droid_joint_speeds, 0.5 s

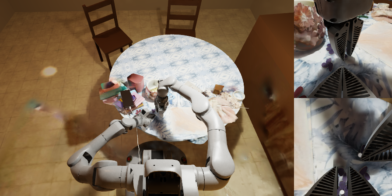R joints 20 -7 -117 -48 -5 46 59, 556 -24 24, 2 1 -100, 4 100 1, 23. L joints 58 52 34 -125 -53 48 5, 515 28 33, 54 -54 -65, -70 -71 0, 0. Camera -122 35 1264, 54 3 -84, 2 -100 -3

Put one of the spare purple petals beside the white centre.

[-0.02, 0.02, 0.00, 0.04, -0.01, 0.01, -0.01, 0.84, 0.00, 0.00, 0.00, 0.00, 0.00, 0.00, 0.00, 1.00]
